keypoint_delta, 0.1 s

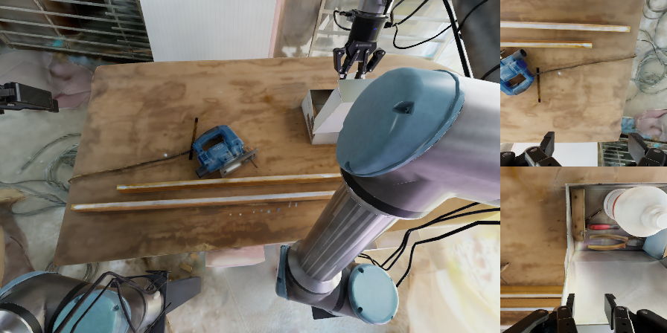R 313 490 498, 2 92 -38, 100 1 6, 39. L -388 345 265, -5 88 48, -100 -1 -8, 88. Camera 766, 4 91 41, 100 -4 0

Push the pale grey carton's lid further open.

R501497488495500500504500500
